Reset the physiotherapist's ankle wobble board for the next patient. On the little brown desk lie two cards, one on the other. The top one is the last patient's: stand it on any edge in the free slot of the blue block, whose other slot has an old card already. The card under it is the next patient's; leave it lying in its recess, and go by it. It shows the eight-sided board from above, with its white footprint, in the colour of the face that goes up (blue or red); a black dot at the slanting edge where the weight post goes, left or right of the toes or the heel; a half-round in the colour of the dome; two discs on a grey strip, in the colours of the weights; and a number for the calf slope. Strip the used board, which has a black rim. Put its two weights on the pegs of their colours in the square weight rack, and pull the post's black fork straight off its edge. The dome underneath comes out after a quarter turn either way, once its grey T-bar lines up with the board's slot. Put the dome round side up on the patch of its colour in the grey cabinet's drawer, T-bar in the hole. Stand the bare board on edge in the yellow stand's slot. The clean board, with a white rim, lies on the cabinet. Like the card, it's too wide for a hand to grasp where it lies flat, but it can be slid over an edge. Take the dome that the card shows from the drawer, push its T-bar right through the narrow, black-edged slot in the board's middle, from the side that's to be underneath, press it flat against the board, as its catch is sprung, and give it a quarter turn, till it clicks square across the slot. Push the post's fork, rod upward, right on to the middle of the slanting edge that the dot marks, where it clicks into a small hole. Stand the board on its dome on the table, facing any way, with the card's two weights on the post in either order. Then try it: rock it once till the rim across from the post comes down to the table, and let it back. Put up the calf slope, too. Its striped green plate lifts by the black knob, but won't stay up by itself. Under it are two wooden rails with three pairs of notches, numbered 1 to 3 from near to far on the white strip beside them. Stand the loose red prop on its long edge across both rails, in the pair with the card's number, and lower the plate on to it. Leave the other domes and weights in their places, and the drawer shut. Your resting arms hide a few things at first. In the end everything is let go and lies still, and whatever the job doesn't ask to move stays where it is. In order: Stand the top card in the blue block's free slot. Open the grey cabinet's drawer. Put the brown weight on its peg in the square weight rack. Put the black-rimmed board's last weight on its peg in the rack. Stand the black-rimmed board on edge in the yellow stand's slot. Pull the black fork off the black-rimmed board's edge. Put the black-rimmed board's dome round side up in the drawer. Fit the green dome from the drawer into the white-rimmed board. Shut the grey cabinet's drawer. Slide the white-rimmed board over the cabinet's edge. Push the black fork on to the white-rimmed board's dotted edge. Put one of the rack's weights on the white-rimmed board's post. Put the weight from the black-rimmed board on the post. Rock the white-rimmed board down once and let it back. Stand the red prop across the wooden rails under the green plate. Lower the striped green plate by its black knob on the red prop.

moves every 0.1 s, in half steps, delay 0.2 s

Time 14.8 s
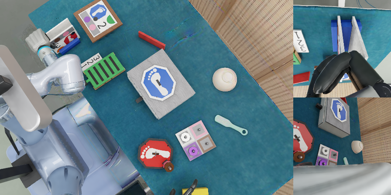C580 R534735212511556582556428541106e487684142 L393775359531587538434492575019e447680294

hold
L496472495
L492444491
L493444492
L498460493500500497500
L506478492499496492518
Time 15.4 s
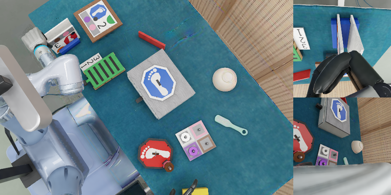C580 R534735212511556582556428541106e487684142 L392768358531587538434491575019e447675292

L510488493497494488518
L525500484495486476511
L532504477492478467500
L554512465487466450500
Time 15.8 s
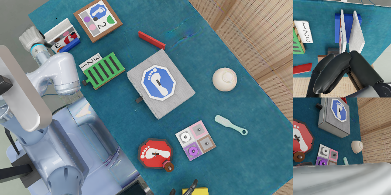C580 R534735212511556582556428541106e487684142 L393764356536585538431497572032e446667292

L565514456483456440500
L573514452480446437500
L572514451474442441500
L576514452473436442500
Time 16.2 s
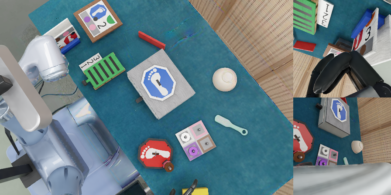C580 R534735212511556582556428541106e487684142 L404766348554573542420530551033e439654300

L575514454470434447500
L574514455466432455500
L571512458463430460500
L570514457458428466500
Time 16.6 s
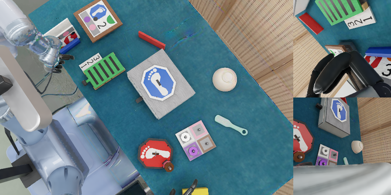C580 R534735212511556582556428541106e487684142 L418769339560562551424563513033e424642316

L567514458456428472500
L568514456452428477500
L569516454449430482500
L573520450446432485500
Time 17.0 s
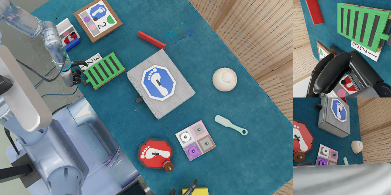C580 R534735212511556582556428541106e487684142 L435772329546566559453575454033e404648335

L576522445445434486500e456596545
L588530439448436486500e468612536
L601538436452436484500
L610544430455436484500
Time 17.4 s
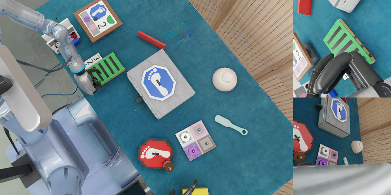C580 R534735212511556582556428541106e487684142 L448775320529581552487557419033e395662344

L613548432456436482500
L606546435458444483500
L597544440458450486500
L575532454466462489500
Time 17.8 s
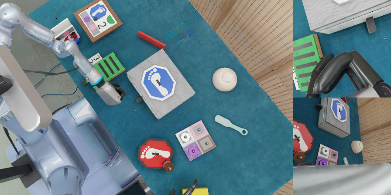C580 R534735212511556582556428541106e487684142 L473785305520592532537523410033e392692345

L552522467473474492500
L525510486488488496500
L508502496496496499500
Le494508495
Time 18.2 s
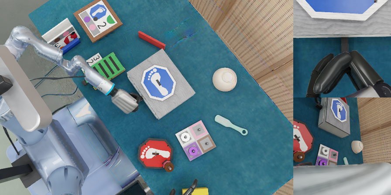C580 R534735212511556582556428541106e487684142 L486791297521596517557502418033e390713338

Le494508495
hold
hold
hold
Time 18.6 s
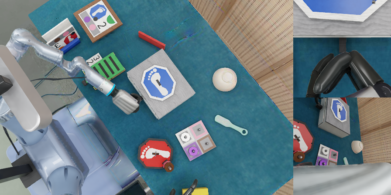C580 R534735212511556582556428541106e487684142 L487791297521596516558501419033e390715336

hold
L506520505
L513540510
L516542509
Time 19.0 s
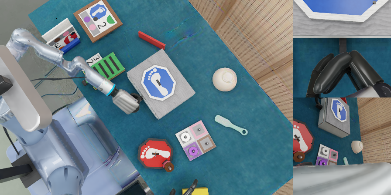C580 R534735212511556582556428541106e487684142 L487792297521596516558501419033e390716336

L516534502
L511518498500502497471
L506502495498502499471
L504496495498500499486
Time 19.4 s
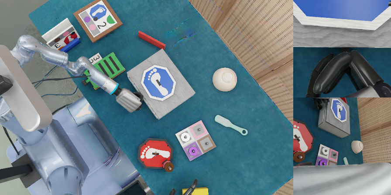C580 R534735212511556582556428541106e487684142 L490800300521596517559501419028e393720332

L503498500500500500494
L503496500500500500494
L503496500500500500494
hold
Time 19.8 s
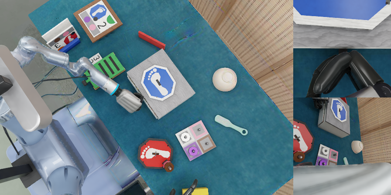C580 R534735212511556582556428541106e487684142 L490800299521596516558501419016e394721332

hold
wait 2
L478498483
L454498465
L439500454
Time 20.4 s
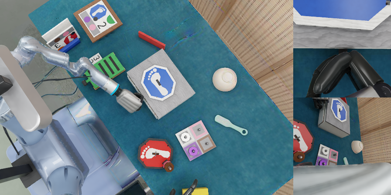C580 R534735212511556582556428541106e487684142 L489800299521596517558501419016e393721332

L438500453
L438500453
L436500452
L442502457
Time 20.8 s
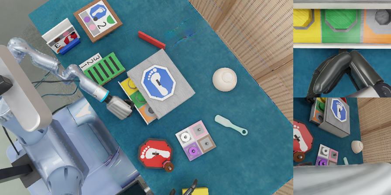C580 R534735212511556582556428541106e487684142 L478800291521596517558501419016e382723331

L449502462
L471502476499500502526
L490500490499500502526
L496502495499500502516
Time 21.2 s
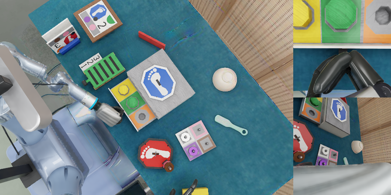C580 R534735212511556582556428541106e487684142 L468800284522596517558501419018e372725328

L496506499500500503505
L496506499
L496506499e495504494
L496506499e493504492
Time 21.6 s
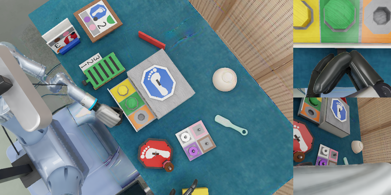C580 R534735212511556582556428541106e487684142 L468799283521596516558501419032e372725328

hold
hold
hold
hold
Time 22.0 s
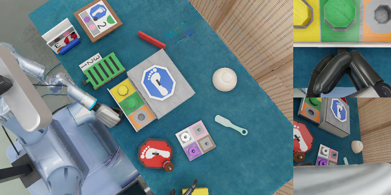C580 R534735212511556582556428541106e487684142 L467800283521596517558502419032e371725327

hold
hold
hold
R496526505493496512460 L492470494
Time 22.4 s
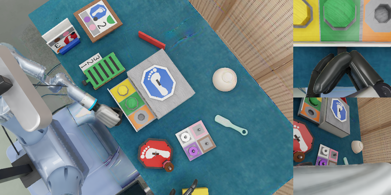C580 R534735212511556582556428541106e487684142 L467800283521596516558502419032e371725327

R493554510488494526460 L486442489
R490586517479492542478 L483444492
R486606522474490551500 L485462504503500502500
R483616522469490554500 L488470516508496503500
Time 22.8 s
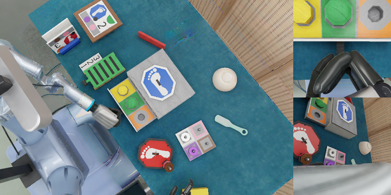C580 R533743213501561579564439546063e489682144 L466793281521596516558500419032e370722330

R483620522468490556500 L491474526509494504500
R483610522469494552500 L488464553517490508500
R487600520469496544500 L485450576523486510500
R488572516479498534500 L482446601527482508500
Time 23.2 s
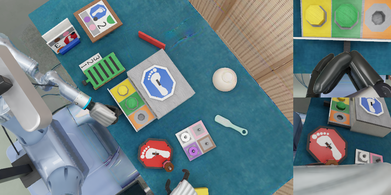C580 R530766217471570565578478559061e497676152 L464786285518596521561506421032e369715335

R493552512485498524500 L482448621530480507500
R496526505492498511500 L477460628528480503500e484420525
R498508503 L478472626526482499500e467438510
L482484601521488498500
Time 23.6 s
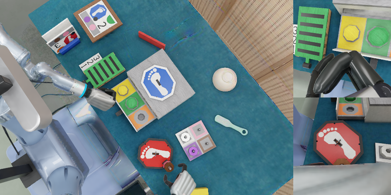C580 R528779220455570555579503561061e503675160 L460776305509592539570522432032e368701342

L485490574514488498500
L491494536507494498500
L495498514
hold
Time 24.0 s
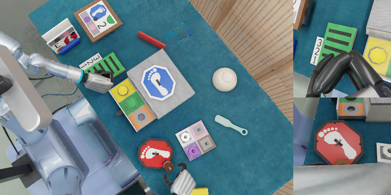C580 R528780220454570555579504561061e503675160 L457772323506586551576529441032e362694342

hold
hold
R495526504
R490554507
R487562508
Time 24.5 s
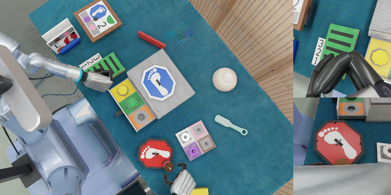C580 R528781221454570554579504562061e503677160 L456772324506586551576529442032e361694342

R488556506
R495530504500502500462
R497510500499502502462
R501500498500502500485
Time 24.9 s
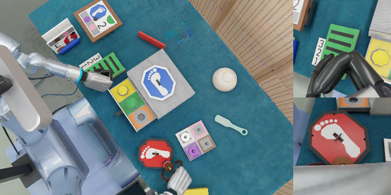C580 R526791222454570554578504562050e504686161 L456772324506586551576529442032e361694342

R501500498500500500485
R501500498500500500485
hold
hold
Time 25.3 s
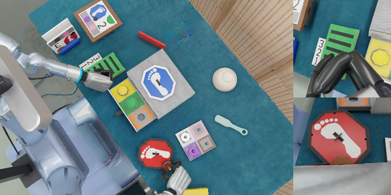C580 R525792222454570554579505562039e504687161 L456772324506586551576529442032e361694342

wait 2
R505476494
R510454490
R514442491
R513440492
R512446494
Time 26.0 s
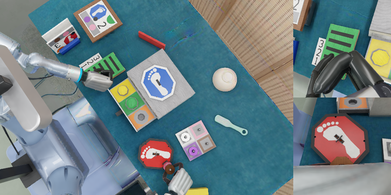C580 R527786221454570554579505561039e503681161 L456772324506586551576529442032e361694342

R511454496
R512470501
R514482508500498497490
R524496518496498495490
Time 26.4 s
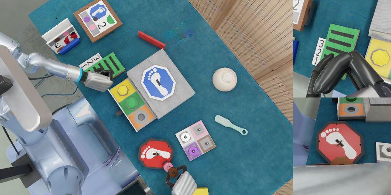C580 R529777219454570554579505561039e503672160 L456772324506586551576529442032e361694342

R534504528496498495490
R560514550494498491490
R584522565491498488490
R596524582491498486490
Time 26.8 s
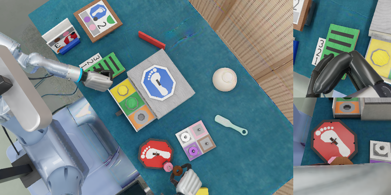C580 R535777222456574551579505561039e504672164 L456772324506586551576529442032e361694342

R602528584489496484490
R596528585490496487490
R596526579488498486490
R572518561491498488490
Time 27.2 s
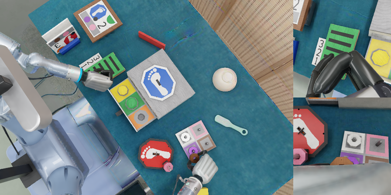C580 R554783235463582544579502562039e510679176 L456772324506586551576529442032e361694342

R551514546495498494490
R531518528495498496490
R522518524
R511526516
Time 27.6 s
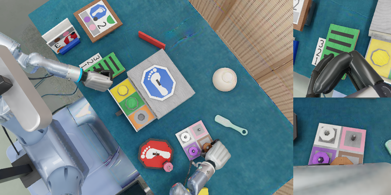C580 R568787245468586539578501562039e512686188 L456772324506586551576529442032e361694342

R506532509
R500524503
R499508502
hold
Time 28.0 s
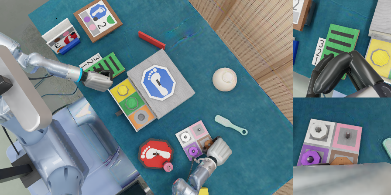C580 R570793248468587538578501563039e511692191 L456772324506586551576529442032e361694342

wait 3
R501502506
R500508507504500501490
R498512506
R500516500
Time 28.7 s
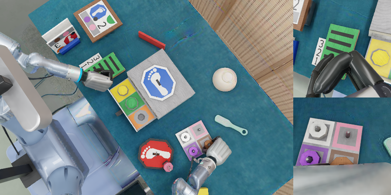C580 R570793248468586539578500563039e511694191 L456772324506586551576529442032e361694342

R500510500
R500510500
R500514500
R500512500
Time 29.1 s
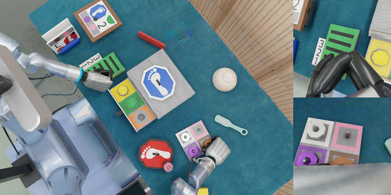C580 R570796249468586540578500563039e510697191 L456772324506586551576529442032e361694342

R500512500
R501514498
R500514497
R500514497
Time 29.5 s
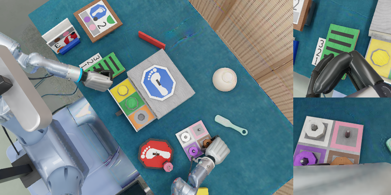C580 R570798249468586540578500563039e510699192 L456772324506586551576529442033e361694342

R501514498
R501514498
R500508497
hold
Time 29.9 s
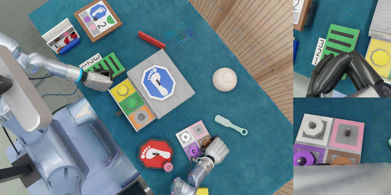C580 R570800249468586540578500563039e509702193 L456772324506586551576529442033e361694342

hold
hold
hold
R501500498500500500521
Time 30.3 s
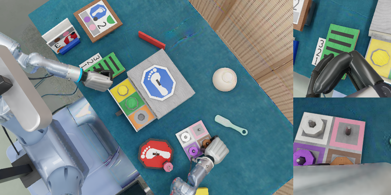C580 R570801249468586540578500563039e509703193 L456772324506586551576529442033e361694342

R501500498500500500521
R501500498500500500514
R500502500500500500505
hold
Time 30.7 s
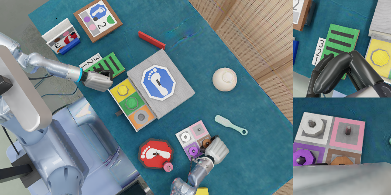C580 R570801249468586540578500563050e509703193 L456772324506586551576529442033e361694342

hold
hold
R500472500
R500444500
R499440502503502502505
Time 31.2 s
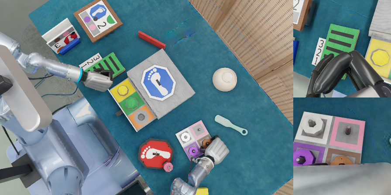C580 R570800248468586539578500563051e509701192 L456772324506586551576529442033e361694342

R492454501503500502505
R476470489502500504500
R468472479505500504500
R442470451507500510500
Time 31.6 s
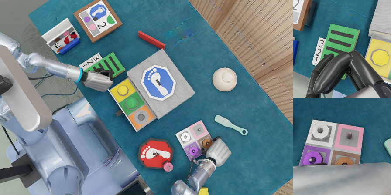C580 R569791247467586540578500563053e511691187 L456772324506586551576529442033e361694342

R422462431510498513500
R404462421510498513500
R396466419512498511500
R389480424512498511500
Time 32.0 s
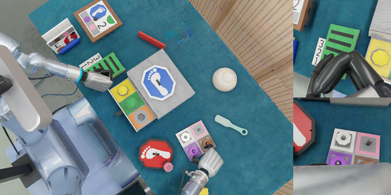C580 R556785237461581544577502564053e510682176 L456772324506586551576529442033e361694342

R387490428511498508500
R409496444510500507500
R432498457506500505500
R467496480
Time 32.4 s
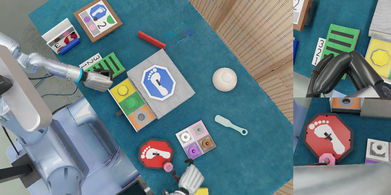C580 R534781223455575549575502566053e504676162 L456772324506586551576529442033e361694342

R489498494
R502498501
hold
hold
